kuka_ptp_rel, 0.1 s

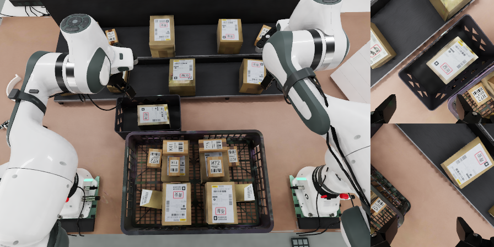R joints -30 -47 53 -134 36 100 -42, 336 -280 332, 0 0 -100, 73 -68 0, 89. L joints 25 -53 -54 -142 -43 103 34, 311 267 303, 4 -4 -100, -62 -78 1, 89. Camera -90 32 1040, 34 0 -94, -1 -100 -1

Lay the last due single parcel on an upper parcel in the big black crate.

R: GRIP(89.3)
L: PTP_REL {A1 1.01, A2 0.79, A3 -0.04, A4 0.95, A5 0.89, A6 -0.20, A7 1.05}
L: GRIP(89.2)
